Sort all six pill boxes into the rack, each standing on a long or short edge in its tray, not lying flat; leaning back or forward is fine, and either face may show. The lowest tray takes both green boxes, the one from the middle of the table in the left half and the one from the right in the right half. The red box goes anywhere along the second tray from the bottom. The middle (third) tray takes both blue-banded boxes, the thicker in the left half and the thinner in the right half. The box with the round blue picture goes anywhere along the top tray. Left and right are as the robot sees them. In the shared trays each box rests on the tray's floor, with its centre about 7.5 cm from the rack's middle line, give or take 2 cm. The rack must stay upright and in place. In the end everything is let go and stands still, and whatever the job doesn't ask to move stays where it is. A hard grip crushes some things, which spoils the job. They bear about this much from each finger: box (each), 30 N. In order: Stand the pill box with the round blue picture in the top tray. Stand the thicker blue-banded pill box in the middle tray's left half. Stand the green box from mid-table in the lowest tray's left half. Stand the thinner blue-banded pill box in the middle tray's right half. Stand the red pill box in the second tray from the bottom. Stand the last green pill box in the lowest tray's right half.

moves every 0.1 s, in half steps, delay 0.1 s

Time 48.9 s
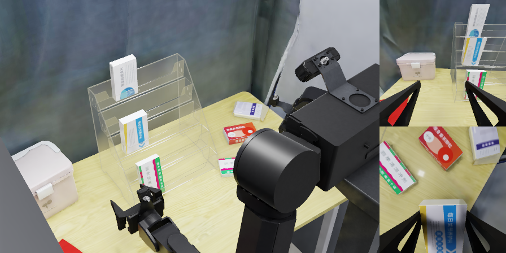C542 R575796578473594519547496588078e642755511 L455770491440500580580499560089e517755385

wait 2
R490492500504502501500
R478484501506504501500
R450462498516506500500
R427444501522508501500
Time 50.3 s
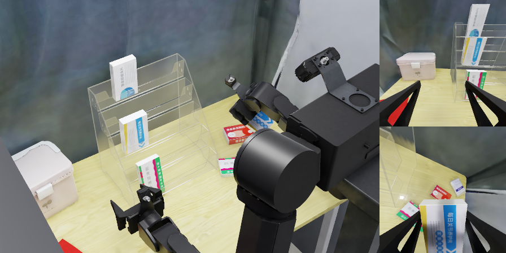C542 R535765577478573564565462566078e608760506 L455770491440500580580499560089e517755385

R395410486535498520500
R395412484537496524500e450482525
R402420479535494526500e461482530
R404420481538490526500
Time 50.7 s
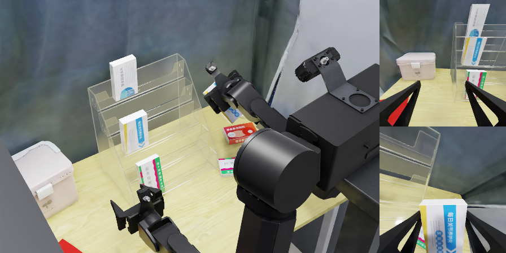C542 R512743573464545582574460554078e594758505 L455770491440500580580499560089e517755385

R422442478529494533500
R425464464523492536500e473492502
R437488460516488539500e493496505
R445506461517484537500
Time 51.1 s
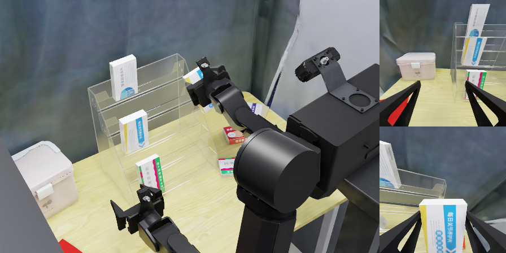C542 R499731567450515585582477552078e589757504 L455770491440500580580499560089e517755385

R462516470514490539500
R459532461508488538500e498502490
R452538468504490527500e491494509
R451530486510490516500
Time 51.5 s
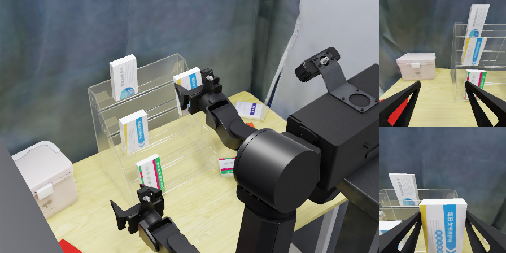C542 R494731562445492583584499555078e588758502 L455770491440500580580499560089e517755385

R461532518505496507500
R464532535502498500500
R468532538e478478549
R476538537e484478554
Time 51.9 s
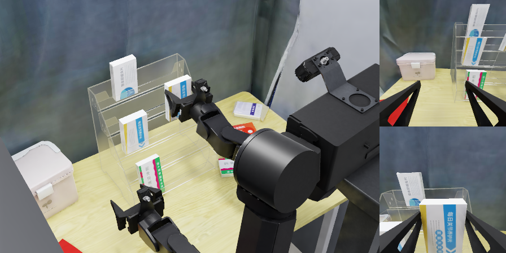C542 R488736563444486581582506557078e586756505 L455770491440500580580499560089e517755385

R478536523509498491500
R487544520503500492500
R494548515501500492500
R496544512503500494500e502492525
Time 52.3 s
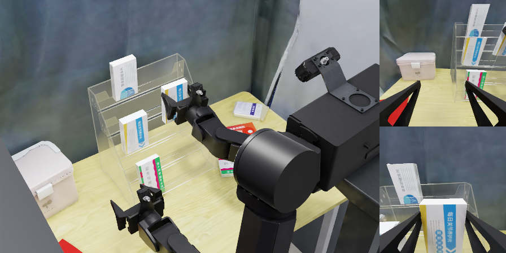C542 R485744567443485581582504558078e584754510 L455770491440500580580499560089e517755385

R502542512e504492527
R497538508507498491500
R500536510503500494500
R501536508501498494500
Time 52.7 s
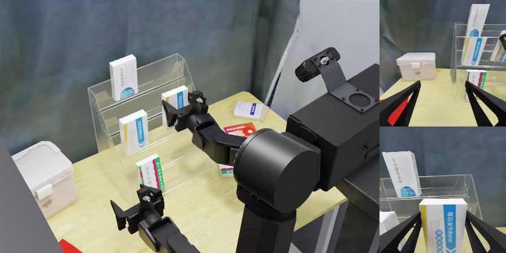C542 R485749567444485581582505557078e584754511 L455770491440500580580499560089e517755385

R501530508501500494500
R503524509e503492523
R501518508e502492525
R495506505507496493500
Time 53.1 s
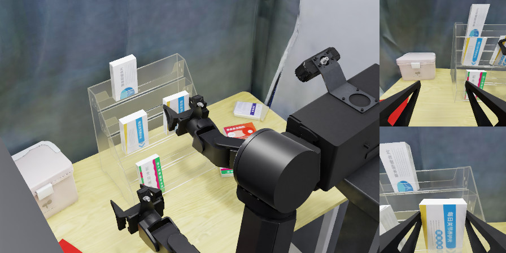C542 R486754567444486582582506557078e585754511 L455770491440500580580499560089e517755385

R497502510505498495500
R498502510505500495500
R498502512505500497500
R497502510505498497500
R500502510
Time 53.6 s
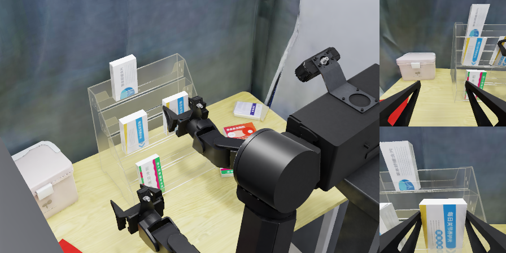C542 R486754567444486581582504557078e585753513 L455770491440500580580499560089e517755385

R501502504
hold
hold
hold
R498500500500500500519
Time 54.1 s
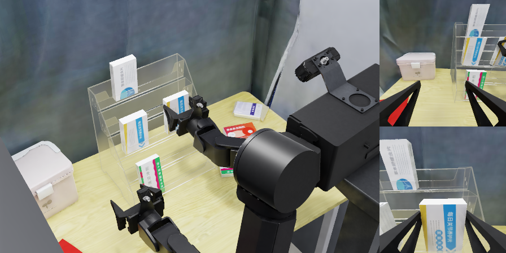C542 R486754568444485581582503557078e585753514 L455770491440500580580499560089e517755385

R498500500500500500519
R498500500500500500512
hold
hold
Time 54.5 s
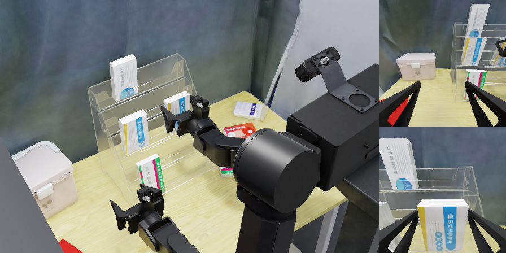C542 R486754568444486581582502557095e585753514 L455770491440500580580499560089e517755385

hold
R505496491
R513496484
R524490463
R540486450498500502500
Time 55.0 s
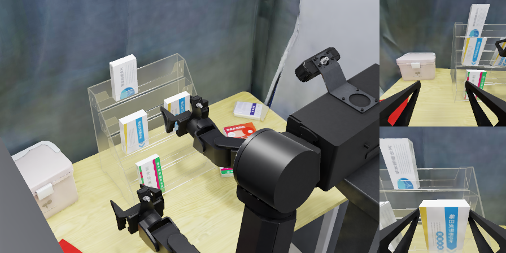C542 R486754567443486581582502557095e586753514 L455770491440500580580499560089e517755385

R555492456486502502500e556522488
R562490467477502503500e557518495
R563482496467504505495
R569490515455508505495
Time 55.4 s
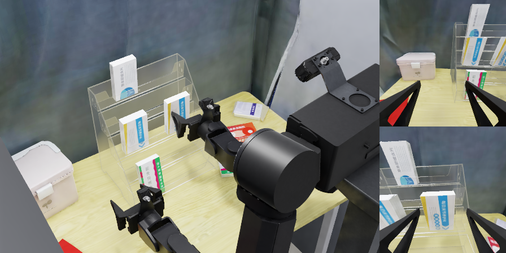C542 R497755561445502584583508554094e595756512 L455770491440500580580499560089e517755385

R569494527450510507500
R576492542450514507500
R573500538450518507500
R566504532452522509500
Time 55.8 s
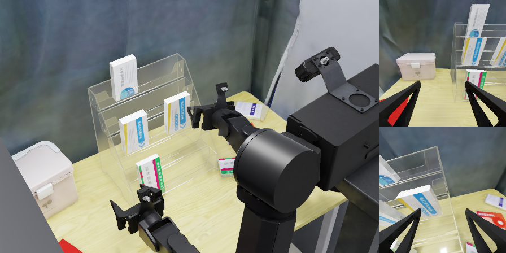C542 R507757566451531582587525543091e600757513 L455770491440500580580499560089e517755385

R555514523456526509500
R549518522458532512500
R540522514455532513500
R534518513455532513500
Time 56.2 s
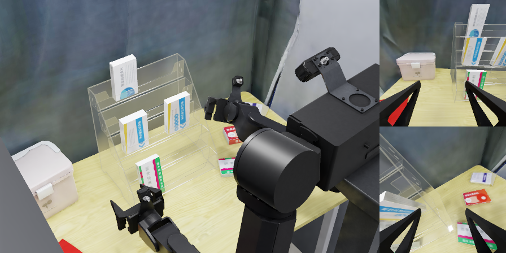C542 R520765570467559574592538510091e599757513 L455770491440500580580499560089e517755385

R540524518456534509500e475492506
R541528522458534510500
R538540526458534512500
R542544529456534511500
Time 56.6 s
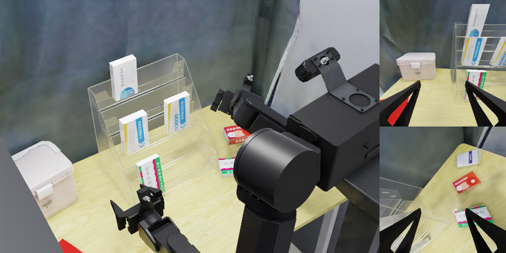C542 R528771574477578559587543477091e595756514 L455770491440500580580499560089e517755385

R545546535455536515500
R546542545461536516500e476494498
R550546546459540518500e472492498
R545552539457538518500
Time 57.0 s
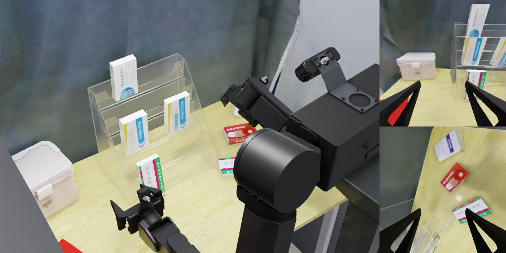C542 R537779582480590539573540444091e591754516 L455770491440500580580499560089e517755385

R542550541457536520500
R550550544459538518500
R554552545457540516500
R557552547457538516500
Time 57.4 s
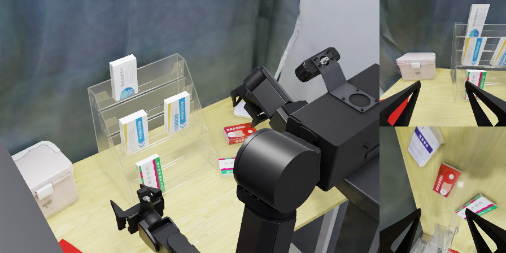C542 R542787588474594520554532422091e587751520 L455770491440500580580499560089e517755385

R550546542461534516500
R547544534464532513500e487466545
R530534517472522510500e487474530
R512524504478514511500
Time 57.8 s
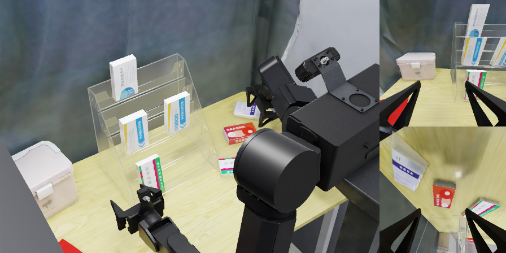C542 R552794597468595504532515406091e585745530 L455770491440500580580499560089e517755385

R506516499489506504500
R510510500496504501500
R506504499
R506504499
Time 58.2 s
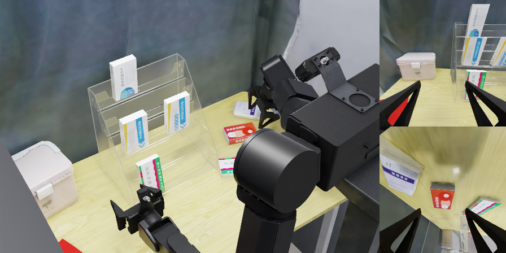C542 R552796597466594500529510405091e584743532 L455770491440500580580499560089e517755385

R506502501
R506502499
R506502499
R506502501
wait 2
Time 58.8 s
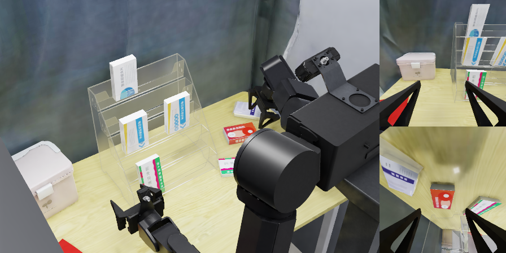C542 R552796597465594499528510405091e584743532 L455770491440500580580499560089e517755385

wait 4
R498512500
R494520501496500499500
R482540497492500499500
R468552497490500500500
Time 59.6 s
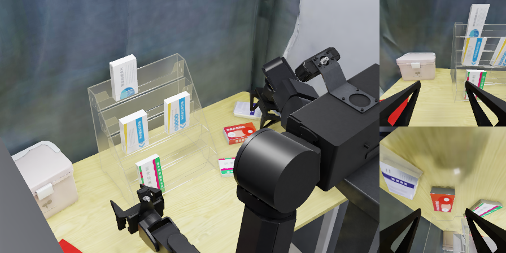C542 R553800598467594500527510404091e584742533 L455770491440500580580499560089e517755385

R463548492489500504500
R468548487490498502500
R474542486492496501500
R472534484493496503500
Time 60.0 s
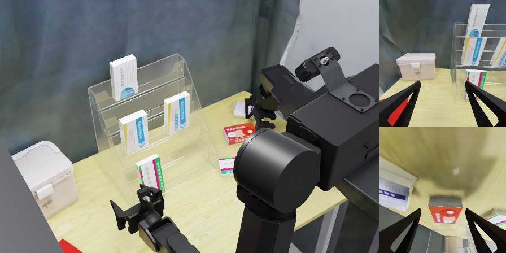C542 R550810599468595498526507404091e583738537 L455770491440500580580499560089e517755385

R476520488495496503500
R480514487495496503500
R487504494498498502495
R487502494498498502495
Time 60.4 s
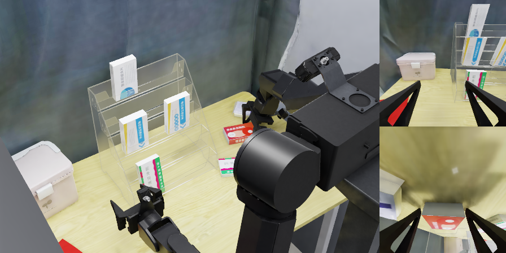C542 R548814598467594496526505404090e585737540 L455770491440500580580499560089e517755385

R487502494500498502492
R486502496502498502492
R488502496502498500492
R490500497500498500492
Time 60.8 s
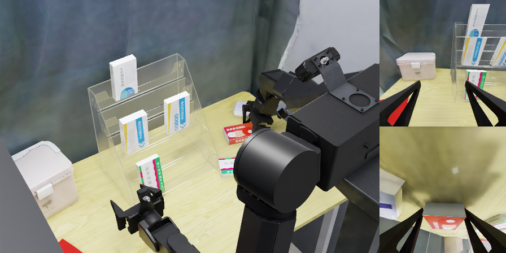C542 R548814598467594496526505404078e585736541 L455770491440500580580499560089e517755385

R491500495500498500492
R493502493498498500492
R493502495498498500492
R493502495500498502492
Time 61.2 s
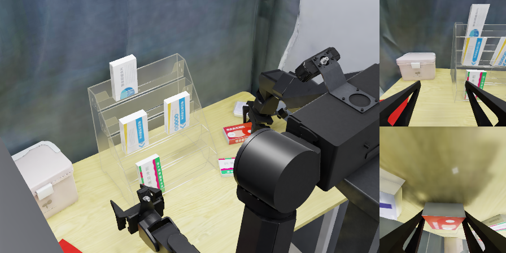C542 R548814598467594496526505404067e585736541 L455770491440500580580499560089e517755385

R493500495500498502492
R499500496500500500495
R500500500500500500495
R508494503500500498506
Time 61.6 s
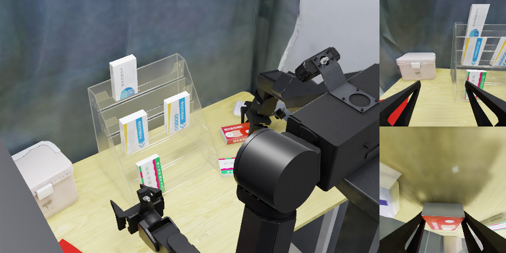C542 R546814597466594495527505404065e584736540 L455770491440500580580499560089e517755385

R508486503
R513464510507498497500
R517448509513492494500
R520438513522490491500
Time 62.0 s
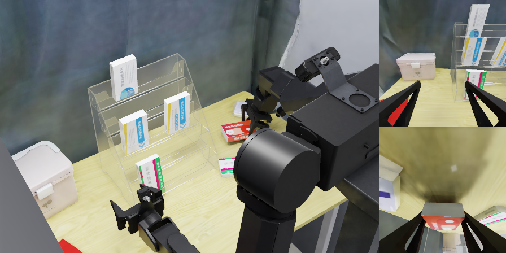C542 R546809596465593493529504404065e583737539 L455770491440500580580499560089e517755385

R524428518524488490500
R523440522524490491500
R517454521519492493500e498512484
R509478507509496495500e494504489
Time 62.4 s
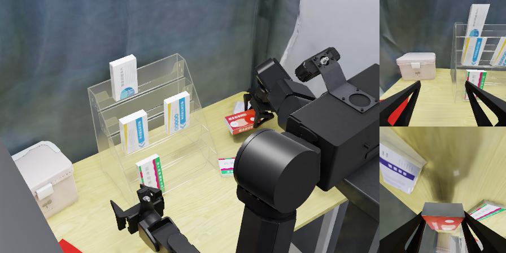C542 R550798598470595501537513408065e582742532 L455770491440500580580499560089e517755385

R492492499
R496498497
hold
hold
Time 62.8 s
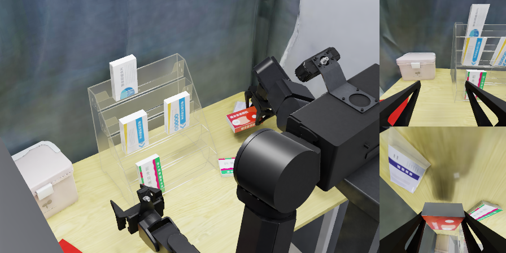C542 R550797598471596503538514409065e581742531 L455770491440500580580499560089e517755385

hold
hold
hold
hold
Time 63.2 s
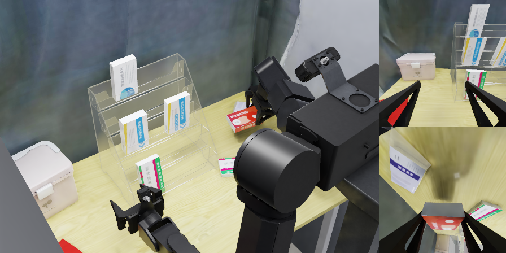C542 R550796598471596504538515409065e582743530 L455770491440500580580499560089e517755385

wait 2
R497494493504496499500
R496486489509492497500
R494472475520482491500
R495458467528476488500
R491444456538468488500
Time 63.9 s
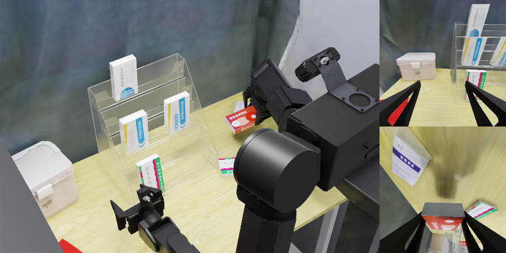C542 R548792593473596510549522416065e584747524 L455770491440500580580499560089e517755385

R487434453543464486500
R485428453547464487500e530538438
R483424453544464489500e529530444
R478428448542464492500
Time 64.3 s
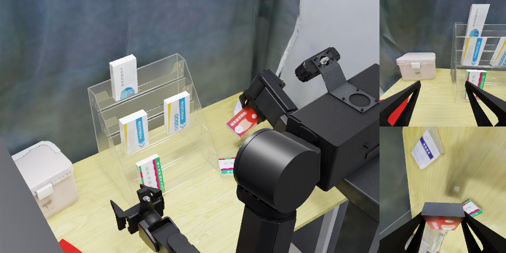C542 R546782584478594528569535437065e590755514 L455770491440500580580499560089e517755385

R481430453542464490500
R476438456542466488500
R465444464542464488500
R456456471542464488500e533506507
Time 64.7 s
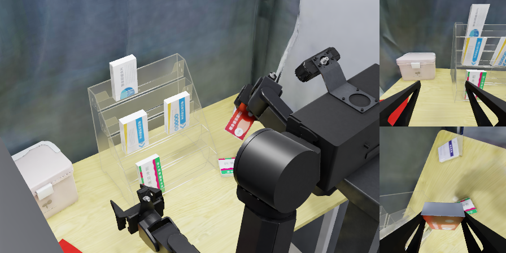C542 R539768573474583549587542474065e597759506 L455770491440500580580499560089e517755385

R451464478542466490500e533502519
R452470485543464486500
R454474485541466486500
R445478477536466487500
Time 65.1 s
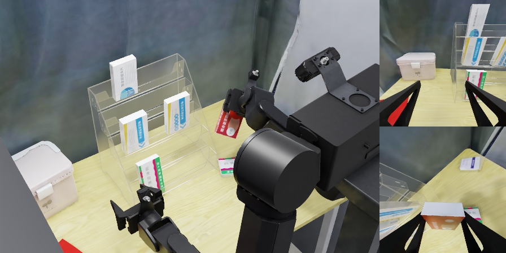C542 R529762568467570563592539505065e600760506 L455770491440500580580499560089e517755385

R447480478536468487500
R442484471536472487500
R440490467537476485500e494492523
R432502457533476485500e483490522
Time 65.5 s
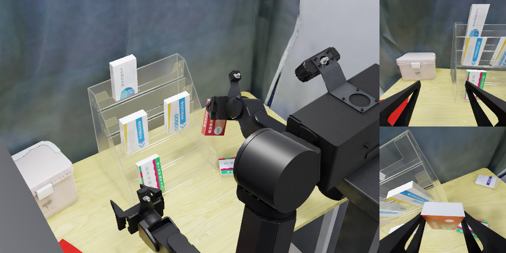C542 R515756561455554571589529535065e600759507 L455770491440500580580499560089e517755385

R427502460533476485500
R426494468532480487500
R422492468532480489500
R424502478524482490500
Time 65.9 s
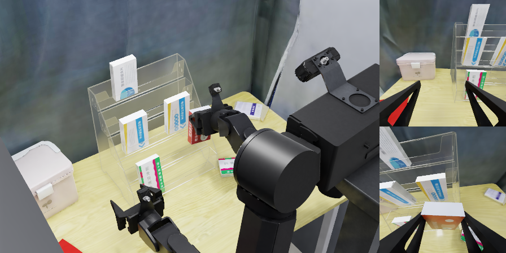C542 R502755552446542573583512554065e597758509 L455770491440500580580499560089e517755385

R437510500520488491500
R455520530515496494500e470478536
R466530539507500495500e474478537
R477534543507500493500
